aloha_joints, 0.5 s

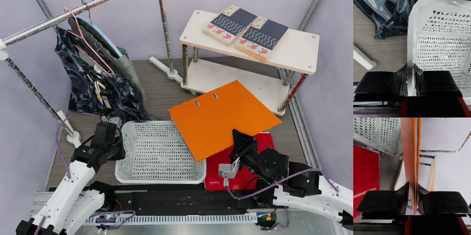R joints 70 18 35 -37 29 -78, 167 -180 251, 75 60 -28, 24 15 96, 19. L joints -18 44 34 -46 -5 -18, 181 249 94, 55 -10 -83, -1 -99 11, 16. Camera -175 4 961, 51 2 -86, -2 -100 -3
[-0.308, 0.767, 0.594, -0.808, -0.084, -0.312, 0.18, 1.213, 0.308, 0.614, -0.643, 0.503, -1.368, 0.22]

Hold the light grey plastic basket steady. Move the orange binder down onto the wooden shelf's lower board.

[-0.308, 0.767, 0.594, -0.807, -0.084, -0.312, 0.00, 0.934, 0.350, 0.384, -0.151, 0.581, -1.436, 0.00]
